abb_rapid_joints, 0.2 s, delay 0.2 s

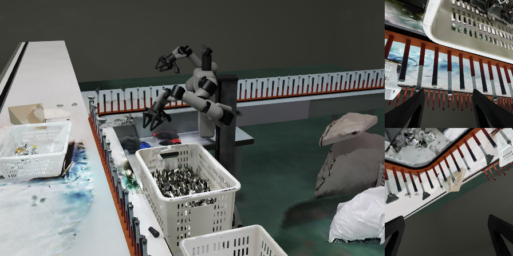R joints 44 71 127 -141 29 -39 -88, 321 -248 564, 78 0 -62, 30 88 37, 89. L joints 48 73 94 -125 -12 -55 -90, 370 456 406, 45 38 -81, -65 76 -1, 53. Torso joints 640. Base. Camera 276 2209 1039, -7 -94 -34, -100 7 0
T_ROB_R: MoveAbsJ [44.0,71.1,126.9,-141.2,28.6,-39.4,-88.4], vmax, fine, tool0;
T_ROB_R: g_MoveTo 88.9;
T_ROB_L: MoveAbsJ [47.9,72.9,94.4,-125.5,-11.7,-55.0,-90.2], vmax, fine, tool0;
T_ROB_L: g_MoveTo 53.0;
Set_torso [640.0];
Set_base [0.0,0.0,0.0];

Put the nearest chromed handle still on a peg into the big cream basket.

T_ROB_L: MoveAbsJ [43.3,87.5,85.4,-132.8,-17.4,-36.4,-82.9], vmax, fine, tool0;
T_ROB_L: g_MoveTo 53.9;
